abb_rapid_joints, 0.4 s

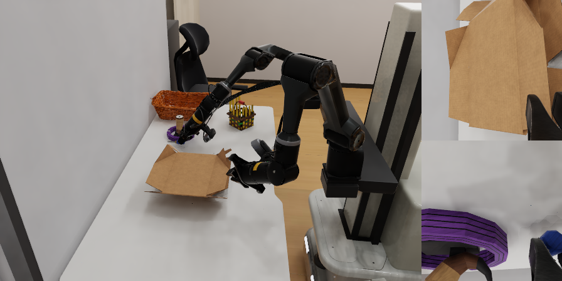R joints 31 157 -112 -52 29 -99, 534 -86 31, 56 -10 -82, 19 98 1, 16. L joints 41 121 -33 91 -61 55, 301 319 154, 60 -62 -51, -63 2 -77, 16. Camera 276 1183 758, 9 -87 -49, -99 -11 0
T_ROB_R: MoveAbsJ [30.8,156.8,-111.7,-52.1,28.8,-99.1], vmax, fine, tool0;
T_ROB_R: g_MoveTo 16.4;
T_ROB_L: MoveAbsJ [41.4,120.6,-32.9,90.6,-61.3,54.8], vmax, fine, tool0;
T_ROB_L: g_MoveTo 15.9;

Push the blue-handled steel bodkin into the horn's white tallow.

T_ROB_R: MoveAbsJ [24.4,145.1,-109.1,-21.1,31.8,-109.2], vmax, fine, tool0;
T_ROB_R: g_MoveTo 0.0;
T_ROB_L: g_MoveTo 16.5;
